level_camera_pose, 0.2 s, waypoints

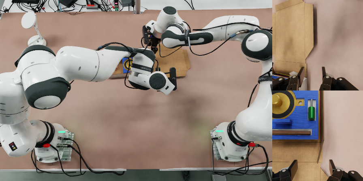R 88 984 675, -25 97 -2, -10 -1 100, 70. L 128 924 413, 13 90 42, 6 41 -91, 40. Camera 1037, -1 94 34, 100 1 0
R522746419475597498490499600070 L532731353513590542506541409040

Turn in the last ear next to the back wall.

R521750412475597498492500600070 L539731354513589545508544411039
